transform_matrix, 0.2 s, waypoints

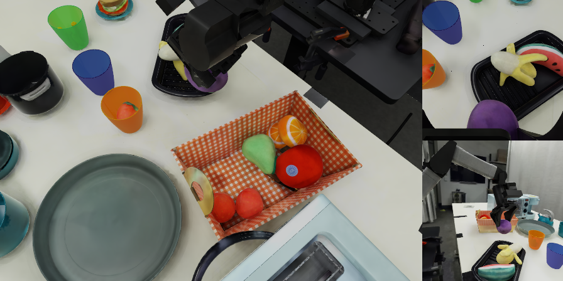R 452 -47 108, 10 -58 -81, -98 -20 2, 56. Camera 698 233 556, -31 -34 -89, -75 66 1
matrix: 0.172 -0.980 0.097 0.452 -0.788 -0.196 -0.584 -0.047 0.592 0.025 -0.806 0.108; gripper: 0.056

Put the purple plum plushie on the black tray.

matrix: 0.073 -0.993 0.094 0.441 -0.797 -0.115 -0.594 -0.076 0.600 -0.031 -0.799 0.109; gripper: 0.045
